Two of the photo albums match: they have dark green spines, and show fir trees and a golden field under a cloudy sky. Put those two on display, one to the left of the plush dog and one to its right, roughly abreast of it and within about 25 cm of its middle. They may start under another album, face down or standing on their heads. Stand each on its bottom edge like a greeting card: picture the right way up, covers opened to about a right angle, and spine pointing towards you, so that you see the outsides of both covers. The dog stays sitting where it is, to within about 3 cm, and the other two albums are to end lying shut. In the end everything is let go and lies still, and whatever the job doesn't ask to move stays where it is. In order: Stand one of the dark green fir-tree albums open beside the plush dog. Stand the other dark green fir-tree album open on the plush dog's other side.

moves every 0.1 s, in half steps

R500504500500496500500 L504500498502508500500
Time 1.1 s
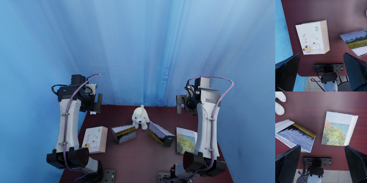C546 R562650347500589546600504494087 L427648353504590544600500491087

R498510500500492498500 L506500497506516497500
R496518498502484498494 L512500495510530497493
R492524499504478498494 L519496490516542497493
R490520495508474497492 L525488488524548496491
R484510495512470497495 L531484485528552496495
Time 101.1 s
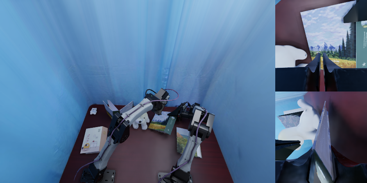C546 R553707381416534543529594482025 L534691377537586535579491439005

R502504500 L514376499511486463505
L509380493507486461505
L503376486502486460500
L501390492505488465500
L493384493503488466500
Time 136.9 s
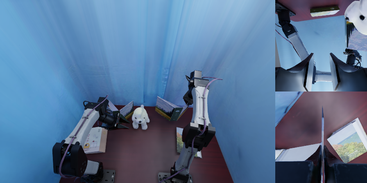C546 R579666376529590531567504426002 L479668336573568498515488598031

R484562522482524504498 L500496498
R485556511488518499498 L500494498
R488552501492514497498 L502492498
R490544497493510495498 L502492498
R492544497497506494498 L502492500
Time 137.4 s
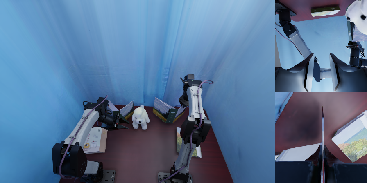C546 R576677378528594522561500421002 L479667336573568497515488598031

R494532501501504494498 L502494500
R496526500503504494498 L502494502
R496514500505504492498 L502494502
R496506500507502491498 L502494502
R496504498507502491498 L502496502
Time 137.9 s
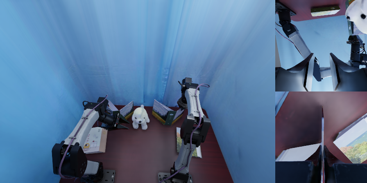C546 R575684378528594520561499421002 L479667336573568498515488598031

R498502498507502491498
R500502498505502492498
R500504496505502493498
R500504496503502494498
R500504496503502494498
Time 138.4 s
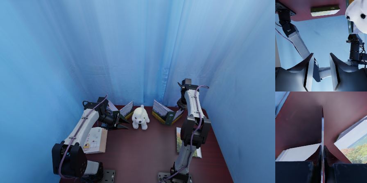C546 R575685378528593522561500421002 L479667336573568498515488598031

R500504498501502494498
R500504498501502494498
R500504498501502494498
R499504494499502494498
R499502494499502494498
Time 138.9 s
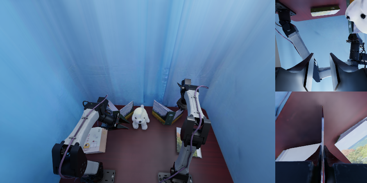C546 R575685378529593523561501421002 L479667336573568498515488598031

R499502494
R501502494
R504500496
R504500496
R504500496
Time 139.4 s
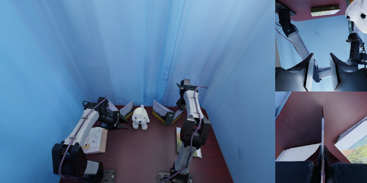C546 R575686378531592523560500420002 L479667336573568498515488598031

R502500496
R502500496
R502500496498500500514
R502500498498500500507
R500500498498500500516
R500500500500500500508
R498488500500500500515
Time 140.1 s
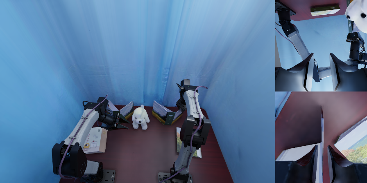C546 R575686378531592523560500420021 L479667336573568498515488598031

R496478500500500500508
R492456499502500500506
R490438499
R488430495
R483432489
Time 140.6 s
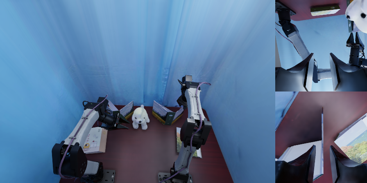C546 R575675378532591527559503420027 L479667336573568498515488598031

R480446476494500501509
R479462466488502501509
R476478454486504501519
R473478448490506499514
R471478444492506499522
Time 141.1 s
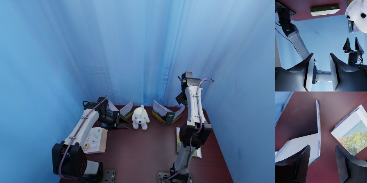C546 R571667373534591523558500418052 L479667336573568498515488598031

R470472438496504498514
R474472434496502500522
R478478436496500500514
R484482437494496503517
R487486443494494503509
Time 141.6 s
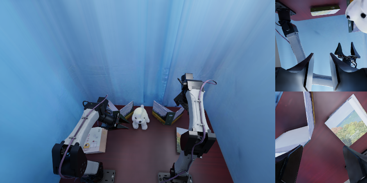C546 R568661361535591524556500417082 L479667336573568498515488598031

R489488449494494505506
R491492461494492505500
R491496467494492505500
R490498473494492505500
R490498473494490505500
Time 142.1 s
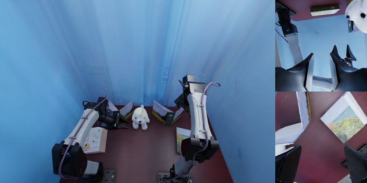C546 R567658355535591524557500418085 L479667336573568498515487598031

R490498475496490504500
R490498475497490506500
R490498477495492507500
R490498481495492507500
R491502485495492507500
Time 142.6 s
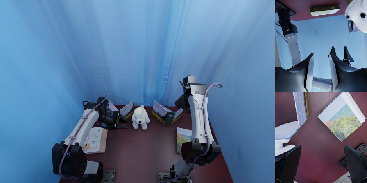C546 R567656352535591524558500418085 L479667336573568498515487598031

R491502489497492506500
R491502491497492506500
R491504493497492506500
R492506495495494507500
R492506495495494507500
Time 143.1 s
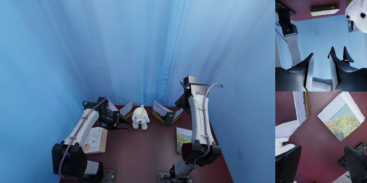C546 R567656351534591525559500419085 L479667336573568498515487598031

R493506495497494506500
R496506498496496504500
R496504500
hold
hold
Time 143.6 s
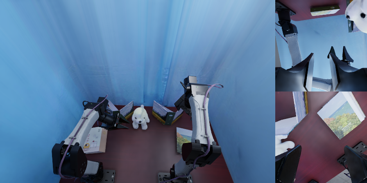C546 R566657350531592524561500420085 L479667336573568498515487598031

hold
hold
hold
hold
hold
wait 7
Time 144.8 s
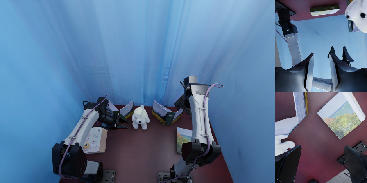C546 R566657351531592524561500420085 L479667336573568498515487598031

done
